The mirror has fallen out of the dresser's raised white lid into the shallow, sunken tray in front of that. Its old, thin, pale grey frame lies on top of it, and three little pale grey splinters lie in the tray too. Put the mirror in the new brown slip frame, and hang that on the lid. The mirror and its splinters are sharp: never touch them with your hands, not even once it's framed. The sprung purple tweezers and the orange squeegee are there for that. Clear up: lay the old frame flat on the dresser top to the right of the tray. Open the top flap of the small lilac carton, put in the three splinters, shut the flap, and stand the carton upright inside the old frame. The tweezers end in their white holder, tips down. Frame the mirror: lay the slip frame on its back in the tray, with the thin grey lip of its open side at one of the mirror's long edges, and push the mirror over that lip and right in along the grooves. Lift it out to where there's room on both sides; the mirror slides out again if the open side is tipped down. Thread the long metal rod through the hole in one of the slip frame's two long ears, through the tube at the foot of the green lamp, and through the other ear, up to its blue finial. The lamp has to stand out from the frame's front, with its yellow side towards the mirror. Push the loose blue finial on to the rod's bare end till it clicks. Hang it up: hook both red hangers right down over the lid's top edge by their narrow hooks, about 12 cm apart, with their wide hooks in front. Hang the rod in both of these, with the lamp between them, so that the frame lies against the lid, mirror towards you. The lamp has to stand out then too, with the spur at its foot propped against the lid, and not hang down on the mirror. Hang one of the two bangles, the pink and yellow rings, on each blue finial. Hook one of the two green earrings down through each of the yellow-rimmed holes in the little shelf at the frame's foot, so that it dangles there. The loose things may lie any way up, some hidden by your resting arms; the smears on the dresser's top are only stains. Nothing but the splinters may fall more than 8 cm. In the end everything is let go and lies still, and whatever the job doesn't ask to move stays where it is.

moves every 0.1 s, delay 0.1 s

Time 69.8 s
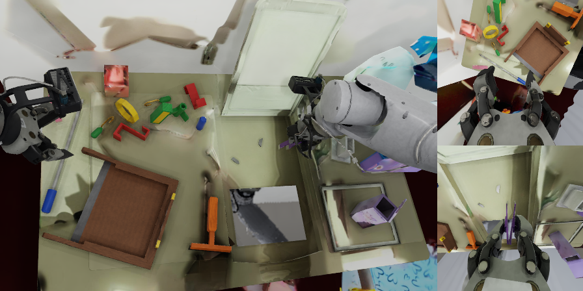C564 R594694341498599512600501503020e650603283 L470668320552582526544501410061e427613225

R486505511501506501500
R485505510501505501500
R488504508501504500500
R490503507501503500500
R491502506501503501500
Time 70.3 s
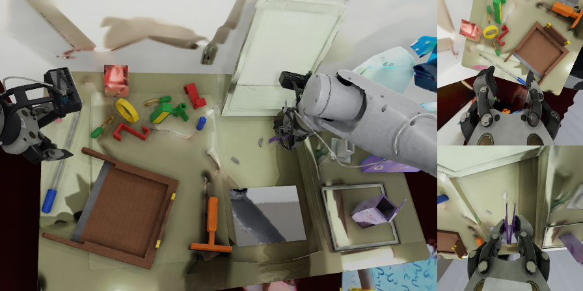C564 R589697344499599513600501494020e643607286 L470668320552582526544501410061e427613225

R492502506
R493502506500502500500
R493501506500503500500
R493500505
R496500504
